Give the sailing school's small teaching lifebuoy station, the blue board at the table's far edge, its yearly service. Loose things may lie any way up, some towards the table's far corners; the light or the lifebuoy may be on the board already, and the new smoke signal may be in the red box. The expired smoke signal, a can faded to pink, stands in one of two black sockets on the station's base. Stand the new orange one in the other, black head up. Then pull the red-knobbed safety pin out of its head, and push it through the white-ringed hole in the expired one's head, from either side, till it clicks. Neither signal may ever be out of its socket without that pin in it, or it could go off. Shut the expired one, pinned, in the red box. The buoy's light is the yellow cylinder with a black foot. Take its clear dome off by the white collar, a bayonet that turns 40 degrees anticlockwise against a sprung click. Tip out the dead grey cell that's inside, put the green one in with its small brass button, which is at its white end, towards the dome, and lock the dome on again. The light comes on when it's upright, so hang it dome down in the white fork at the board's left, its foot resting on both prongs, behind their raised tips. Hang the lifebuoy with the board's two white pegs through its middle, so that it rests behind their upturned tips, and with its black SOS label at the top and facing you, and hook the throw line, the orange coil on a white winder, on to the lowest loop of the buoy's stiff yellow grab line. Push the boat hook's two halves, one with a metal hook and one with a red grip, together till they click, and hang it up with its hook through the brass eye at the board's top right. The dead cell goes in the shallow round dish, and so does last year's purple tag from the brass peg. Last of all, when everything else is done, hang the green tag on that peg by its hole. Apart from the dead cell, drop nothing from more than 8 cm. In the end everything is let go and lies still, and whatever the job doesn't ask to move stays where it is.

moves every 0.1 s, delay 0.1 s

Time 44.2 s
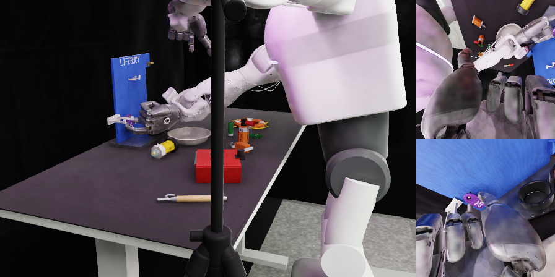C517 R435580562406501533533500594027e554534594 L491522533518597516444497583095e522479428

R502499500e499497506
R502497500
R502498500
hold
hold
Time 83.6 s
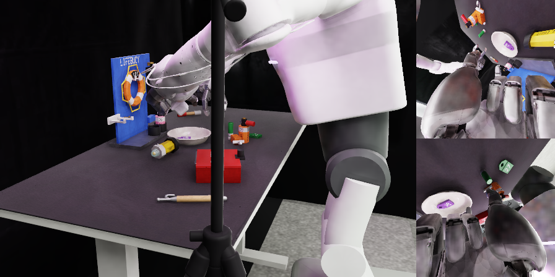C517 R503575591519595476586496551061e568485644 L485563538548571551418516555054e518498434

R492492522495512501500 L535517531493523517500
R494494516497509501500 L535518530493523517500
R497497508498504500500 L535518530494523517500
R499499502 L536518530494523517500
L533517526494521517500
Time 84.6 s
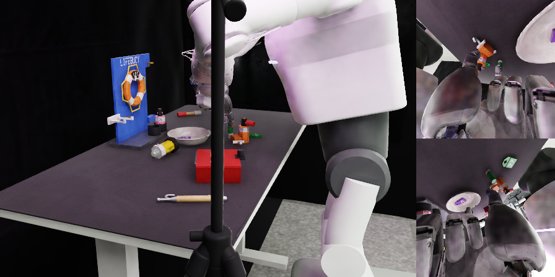C517 R501572599515594469592499539061e574485647 L515581563517598507471498596054e504504461

L502510500
L501502501
hold
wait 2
L500499498501495494500
L501498496501490489500
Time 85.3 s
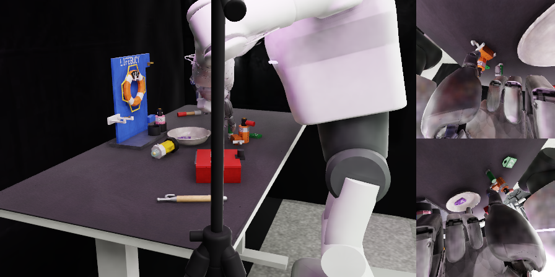C517 R501572598515594469592499539061e574485647 L516583563520598507469500595054e505505461

L500496495501485484500
L499494494501481480500
L498493493500479478500
L499492493499478477500
L500493493499478477500
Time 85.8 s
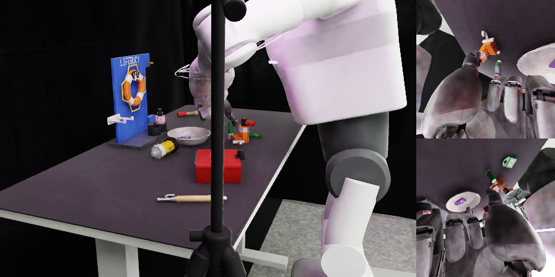C517 R501572598515594469592499539061e574485647 L515580560551584521440517578054e509508453

L500493492499478477500
L501493493498479477500
L501494493498479477500
L503494493498480476500
L504494494498480475500
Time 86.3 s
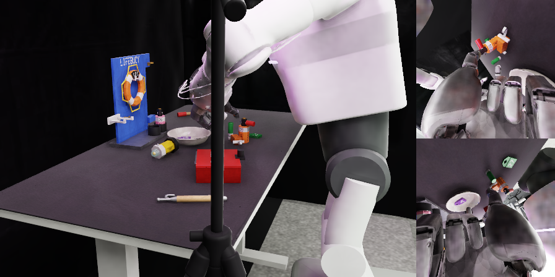C517 R501572598515594469592499539061e574485647 L516576556570556544429550550054e515511445

L503494495498480475500
L503494496498481475500
L502495497498481476500
L501496497497481476500
L500497497497481475500
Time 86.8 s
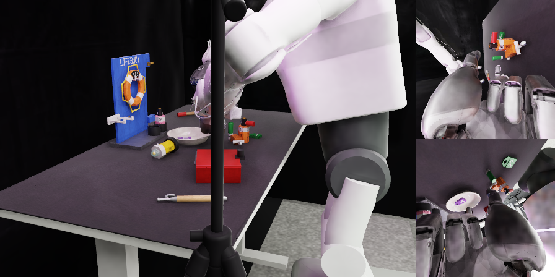C517 R501572598515594469592499539061e574485647 L517573554568524569448582523054e520512439

L499498498498480475500
L498500498497480476500
L496502498496480476500
L495504498495480476500
L495506497494480476500
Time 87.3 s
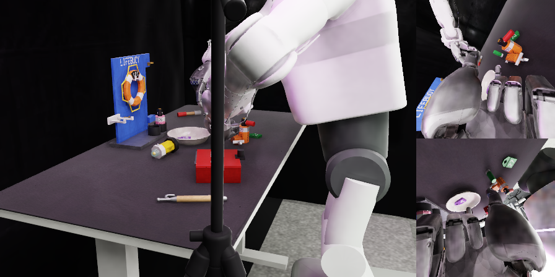C517 R501572598515594469592499539061e574485647 L515574552542503591487599503054e524514436

L496508496493480476500e501499498
L497509495493481477500e500498499
L498510494492481477500
L499512494492482476500
L503512494491483475500
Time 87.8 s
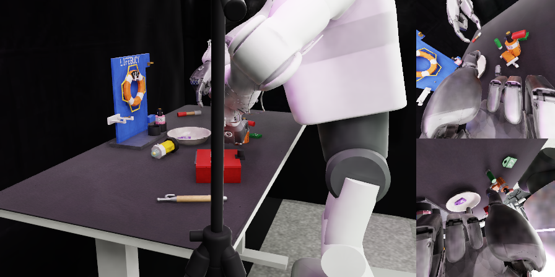C517 R501572598515594469592499539061e574485647 L514580549507505600534594493054e526515435

L506511494491483475500
L508510494491484474500
L510509495491486474500e499502503
L512507496492487474500e497501503
L512505497493487474500
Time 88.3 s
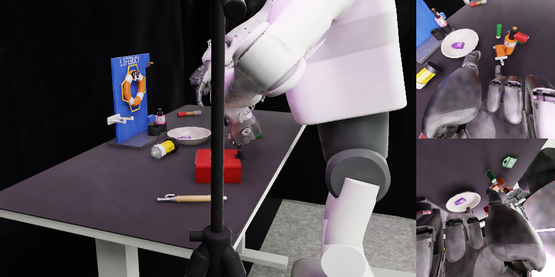C517 R501572598515594469592499539061e574485647 L519585546485526595577563495054e528518436

L514503499493487473500
L515502499494487472500
L514502500495486473500e498501503
L512503501495486474500e494498504
L507504500496488479500
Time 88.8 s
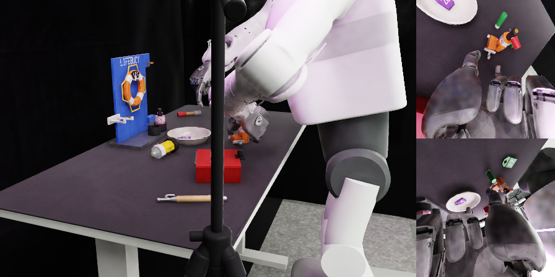C517 R501572598515594469592499539061e574485647 L527586546479546587598516515054e528521437

L505505500497490483500
L501507506498494490500
L498509511499498496500e485499514
L499504508e486495510
L499500502
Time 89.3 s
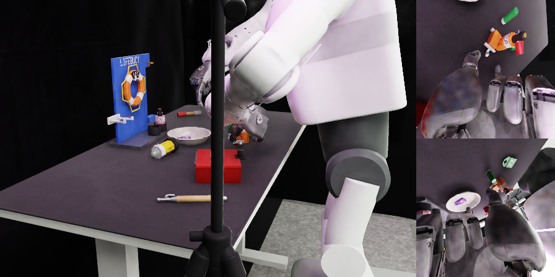C517 R501572598515594469592499539061e574485647 L528589549479552583597501524054e526522441

L500500500
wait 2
L498505508501499500500
L495510517
L496510520
L496509519501500500500e485500520
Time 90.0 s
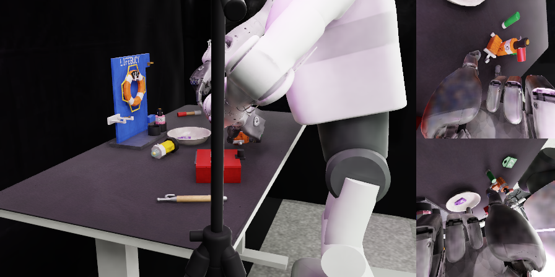C517 R501572598515594469592499539061e574485647 L526592554478551583597500525055e523524446

L497507514e483494517
L497503510
L498501505
hold
hold
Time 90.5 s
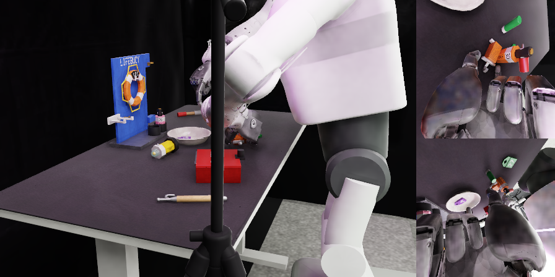C517 R501572598515594469592499539061e574485647 L525595559478551583597500525055e520524451

hold
L500500500500500500460
L500500500500500500460
L500500500500500500465
L500500500500500500465
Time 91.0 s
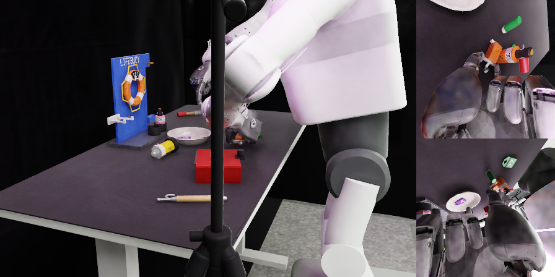C517 R501572598515594469592499539061e573485647 L525595559478551583597500525038e519524451

L500500500500500500465
hold
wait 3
R499498496497503496479 L500490500
R497495492493507491479 L500480500
R496493488488510487493 L497484499501502505490
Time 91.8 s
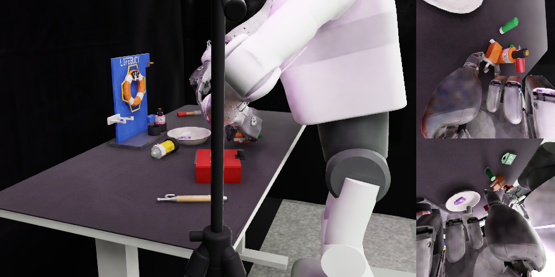C517 R500571597519591463594494534041e572486647 L525590559479551583597500525038e519522451

R495491485485513484500 L495490498502505509490e489484499
R495490484484514482500 L493493497502506511490e486482501
R494490484483514481500 L491494497501506512490
R494491484482514480500 L490495497501506514490
R494491484482513480500 L487495496501507516490
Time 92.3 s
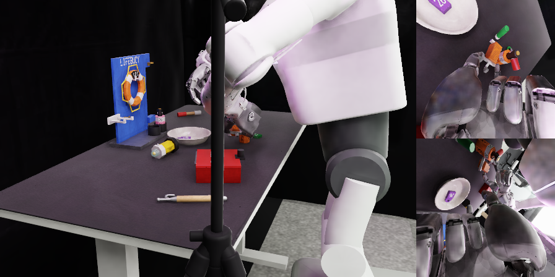C517 R497565588532564430594469515041e569491645 L521586557478543587597520514038e515515449

R493491484482513481500 L480494494500508521490e491482498
R493491484482513481500e501519497 L475493492500509525490e490478498
R493491485481512480500e501520497 L469493491500509529490
R493492486481512480500 L464492490499508532490
R492493486481511481500 L462491490498508532490
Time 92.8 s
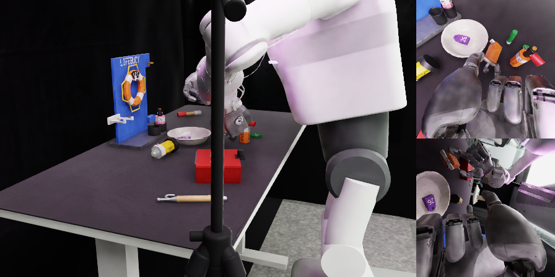C517 R492560580528521406579440510041e568499642 L506583553474532591576565499038e512507447

R491493486480510481500 L461491490498508532490
R491492486479509480500 L461490489498508532490
R491493486479509481500 L461488489497507532490
R490494487480509481500 L462487490497507532490e496485499
R489494487479508481500 L464486490496508531490e496485499
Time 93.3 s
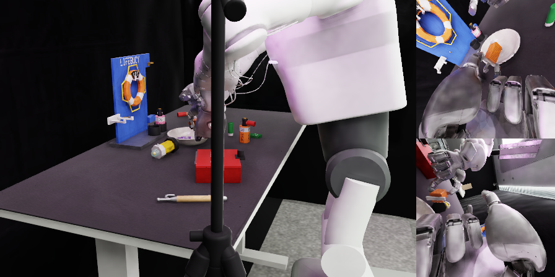C517 R487556573508475404555421525041e566507639 L485577547472520594523596487038e511500445

R489494487478508482500 L466484490495509531490
R489495487478508482500 L468484490495509531490
R488495488478507482500 L472483492494510531490
R488494489478506482500 L475482492494511531490
R489495489477506482500 L477483493493511530490
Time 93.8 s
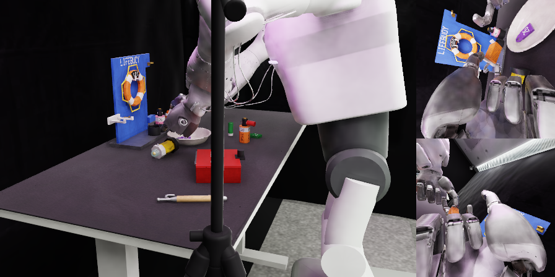C517 R480552567479439424533422553041e565514634 L468568542480515597462590478038e509494444

R489495489477506482500 L480483494493511530490
R489495490478505483500 L484482496492512530490
R490495491478505484500 L487483497491513529490
R493495493481504487500 L490483498491513529490
R494495495484502489500 L493484499491513529490e501497498
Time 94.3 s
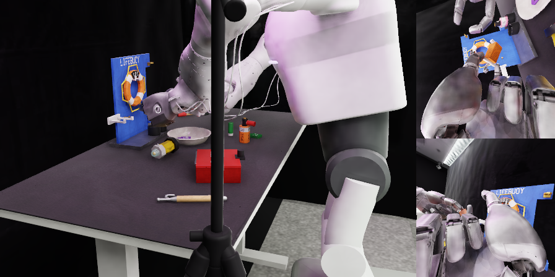C517 R474550562451425457519442580041e565520630 L459559539492523597415550481038e508489445

R493491494491501494500 L495485501490515528490e501498497
R492488492 L497487500490514527490
R494492496 L499485502490514528490
R499497499 L501485503490515528490
R500499500 L502486504490516527490e500494499
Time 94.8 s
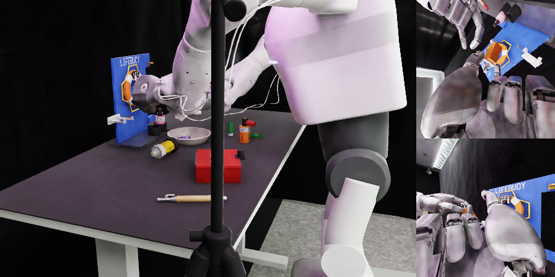C517 R471546559446424463516448584041e564521629 L458550540502541591400496503038e507485446

L503487505489516527490e501495498
L503488504489515527490
L504486505489516527490
L506487506489516527490
L506487507490516527490e500490501
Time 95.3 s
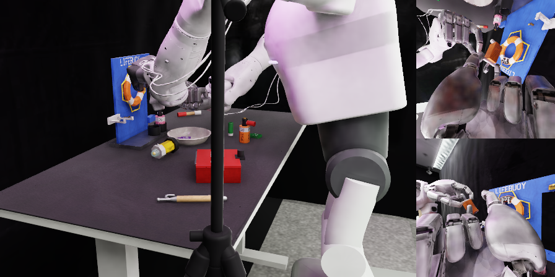C517 R471546559446424463516448584041e564520629 L461543543501561579421452538038e506478448

L506487508489516526490e502493498
L506488506489515526490
L507488507489516527490
L507489508488517526490
L507489509488516526490e502491500
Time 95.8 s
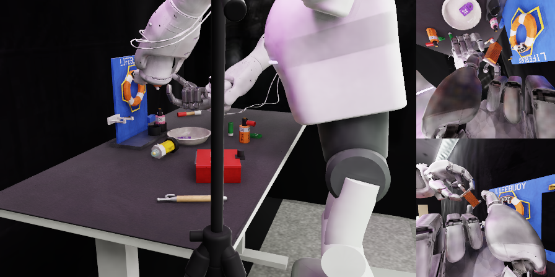C517 R471546559446424463516448584041e564520629 L465536548489575566468435569038e506470451

L507490509489515526490e503498494
L505493507491513521490
L505494507492511518490
L504497505493508514490e501501497
L503497504494506511490e501506494
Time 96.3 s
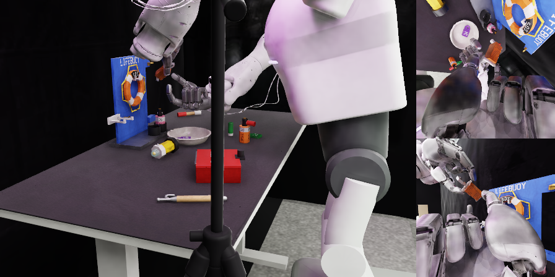C517 R471546559446424463516448584041e564520629 L468532552473578557511444582038e507465452

L502500500497503505490
hold
hold
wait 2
R495493497
R489485494499500501500
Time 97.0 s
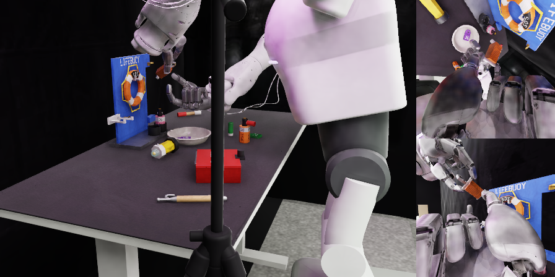C517 R470545559446424463516448584041e564520629 L469532552471578555515447583038e507467450

R488483492
R489484492
R492488494
R495492496
R498496498
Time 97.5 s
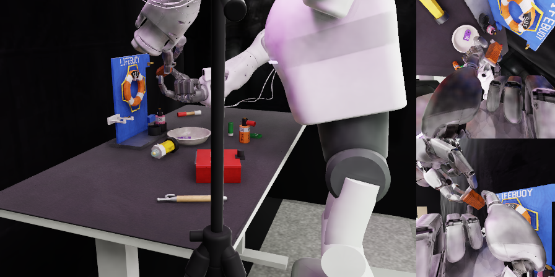C517 R465538556447423464517449584041e561518628 L469532552471578555515447583038e507467450

R499498499
hold
hold
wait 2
R500500500500501500460
R500500500500501500460
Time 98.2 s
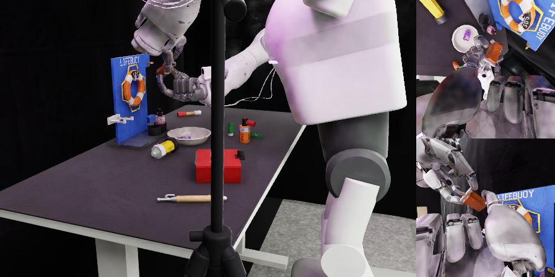C517 R465537556447423464517449584022e560518628 L469532552471578555515447583038e507467450

R501500500500500501481
R501500500500500501481
R500500500499500500481
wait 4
L499500500500500500522
L499500500500500500522
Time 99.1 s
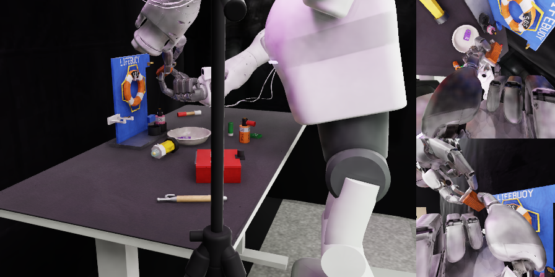C517 R465537556447423465517449584022e560518628 L469532552471578555515447583037e507467450

L500500500500500500519
hold
hold
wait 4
L504491494
L507482488
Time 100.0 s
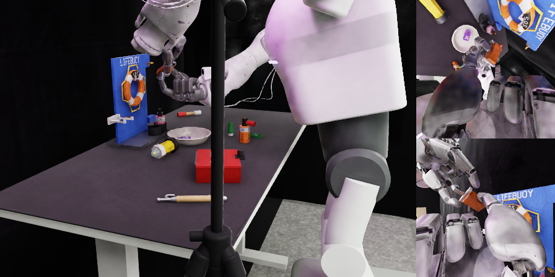C517 R465537556447423465517449584022e560519627 L470531551472578555515447583054e508467449

L506481487e513503477
L506482487e513506478
R497508502497502495490 L503491492
R493516504493504490490 L500497499
R490524506489506484490
